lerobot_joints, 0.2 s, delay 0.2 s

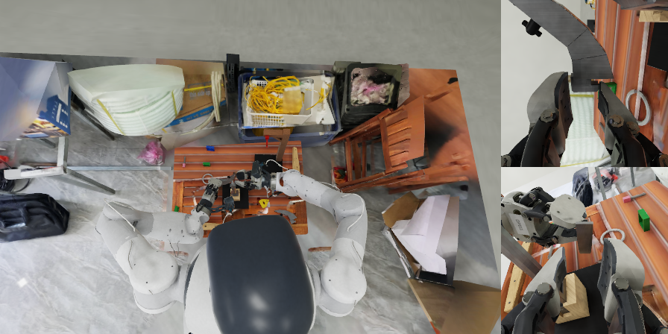R joints -32 -64 -24 -63 -24 -39 -34, 394 71 130, 5 100 -6, 94 -7 -33, 29. L joints 41 -46 33 -101 120 45 -54, 385 160 100, 90 -32 -30, -33 -5 -94, 23. Camera 73 3 1325, 30 1 -95, 4 -100 0
{"right_j1.pos": -32.1, "right_j2.pos": -64.0, "right_j3.pos": -23.9, "right_j4.pos": -62.6, "right_j5.pos": -24.3, "right_j6.pos": -39.5, "right_j7.pos": -33.9, "right_grip.pos": 23, "left_j1.pos": 40.7, "left_j2.pos": -46.3, "left_j3.pos": 33.2, "left_j4.pos": -101.0, "left_j5.pos": 120.1, "left_j6.pos": 44.9, "left_j7.pos": -53.9, "left_grip.pos": 19}

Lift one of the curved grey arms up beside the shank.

{"right_j1.pos": -32.3, "right_j2.pos": -65.0, "right_j3.pos": -23.7, "right_j4.pos": -61.8, "right_j5.pos": -23.7, "right_j6.pos": -39.2, "right_j7.pos": -33.4, "right_grip.pos": 24, "left_j1.pos": 40.7, "left_j2.pos": -46.3, "left_j3.pos": 33.2, "left_j4.pos": -101.0, "left_j5.pos": 120.1, "left_j6.pos": 44.9, "left_j7.pos": -53.9, "left_grip.pos": 6}
